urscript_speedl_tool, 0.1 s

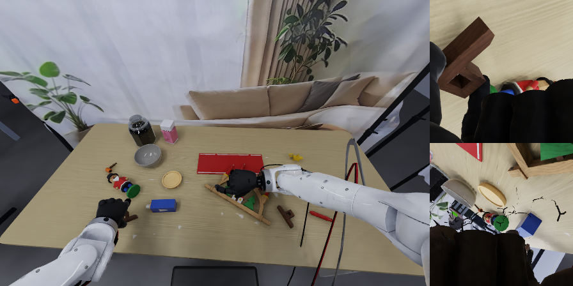R 48 620 325, -46 89 -2, 88 45 -18, 69, tips -15 -100 213, 2 -189 207, -4 -128 129, 4 -129 100, 23 -132 101. L -360 646 213, 0 100 2, -40 -2 92, 36, tips -19 135 198, -6 176 189, -21 138 96, -6 135 87, 10 128 81. Camera 708, -1 74 68, 100 1 0

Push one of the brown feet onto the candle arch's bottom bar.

speedl(in_tool([-0.002, -0.011, 0.004, 0.27, -0.06, 0.61]), a=5) # right
rq_move(66) # right
set_thumb([0.000, 0.000, 0.000]) # right
set_index([0.000, 0.000, 0.000]) # right
set_middle([0.000, 0.000, 0.000]) # right
set_ring([0.000, 0.000, 0.000]) # right
set_little([0.000, 0.000, 0.000]) # right
speedl(in_tool([0.000, 0.000, 0.000, 0.00, 0.00, 0.00]), a=5) # left
rq_move(255) # left
set_thumb([0.000, 0.000, 0.000]) # left
set_index([0.000, 0.000, 0.000]) # left
set_middle([0.000, 0.000, 0.000]) # left
set_ring([0.000, 0.000, 0.000]) # left
set_little([0.000, 0.000, 0.000]) # left
